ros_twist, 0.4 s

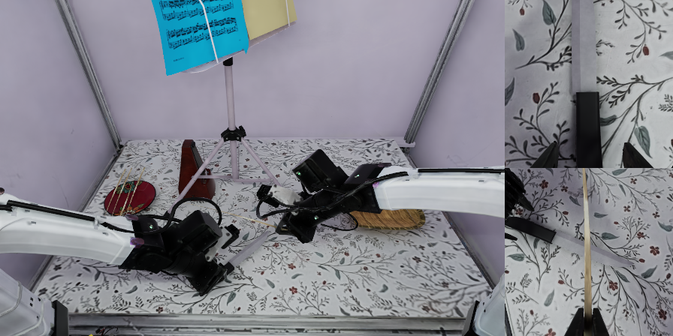R 238 -46 121, 19 56 -80, 93 -37 -4, 4. L 174 111 46, 33 -35 -88, -72 -69 0, 51. Camera -177 8 663, 76 2 -65, 2 -100 -2

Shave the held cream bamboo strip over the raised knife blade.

right_twist: {linear: {x: 0.001, y: 0.000, z: -0.002}, angular: {x: 0.00, y: 0.00, z: -0.01}}
right_gripper: {position: 0.000}
left_twist: {linear: {x: 0.013, y: -0.014, z: -0.031}, angular: {x: 0.01, y: 0.00, z: 0.00}}
left_gripper: {position: 0.052}
